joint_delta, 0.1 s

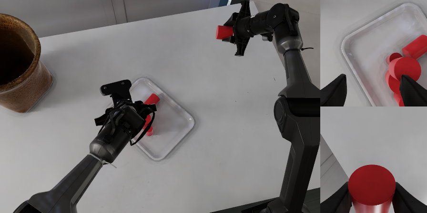R joints -10 137 -126 29 62 81, 582 -331 137, 47 31 -83, -88 28 -39, 44. L joints -44 112 -86 21 52 -61, 378 41 131, 45 4 -89, 6 -100 -2, 60. Camera 83 -1 901, 35 -7 -93, -20 -98 0

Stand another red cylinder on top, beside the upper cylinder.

R526466530520465459456 L536461552447445601501
